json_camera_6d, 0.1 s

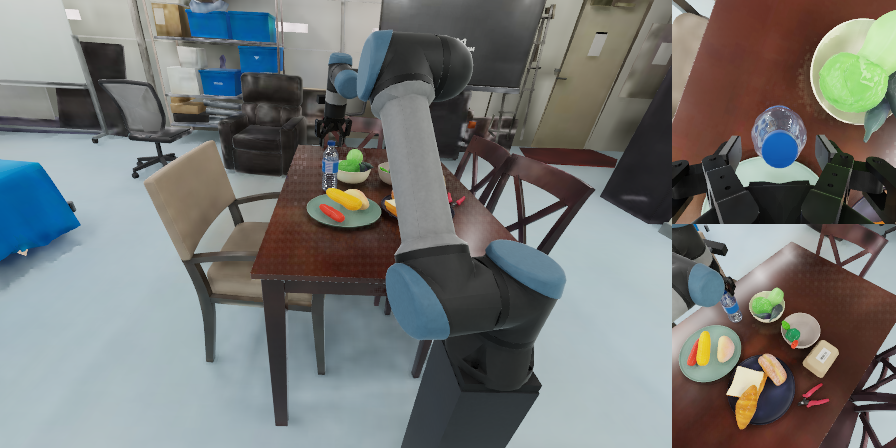R -17 -305 1163, -11 78 62, 92 -15 35, 66. Camera 502, 5 -87 -49
{"arm": {"position": [-0.017, -0.305, 1.163], "rotation": [-0.363, -0.613, 0.701, 0.925, -0.145, 0.352], "gripper": 0.066}}

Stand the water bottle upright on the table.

{"arm": {"position": [-0.017, -0.305, 1.163], "rotation": [-0.363, -0.614, 0.701, 0.925, -0.144, 0.352], "gripper": 0.026}}
